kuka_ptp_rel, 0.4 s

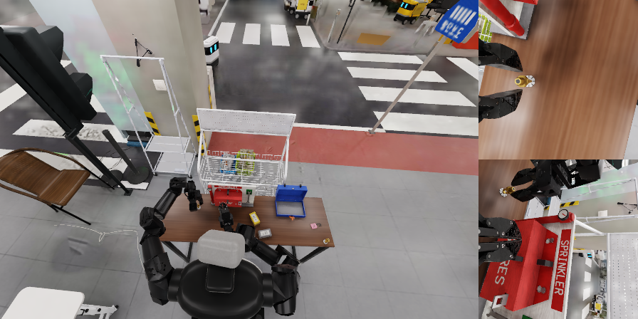R joints -17 -21 55 -127 -50 38 -59, 459 64 237, 88 28 -37, 30 -95 0, 0. L joints -61 36 -62 -55 -39 -62 -76, 508 259 102, 0 0 -100, -23 97 0, 32. Camera -45 -56 1357, 62 2 -79, 5 -100 1

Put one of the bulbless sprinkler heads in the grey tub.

L: PTP_REL {A1 0.02, A2 0.05, A3 0.04, A4 -0.10, A5 -0.02, A6 -0.01, A7 0.07}
L: GRIP(0.0)
